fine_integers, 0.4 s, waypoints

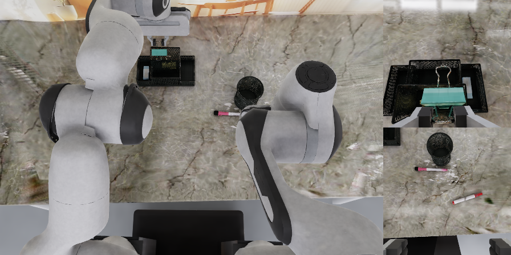R 333 -215 311, 1 -1 -100, 2 -100 1, 78. L 673 115 147, -35 -1 -94, -3 100 0, 19. Camera 48 -7 1126, 32 1 -95, 3 -100 0
33291,-21542,31143,31347,360,91,7800,67335,11509,14655,433,-27887,10,1880

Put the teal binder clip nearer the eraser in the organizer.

33288,-21543,31141,31346,360,90,7800,67711,11775,11620,390,-28051,82,0
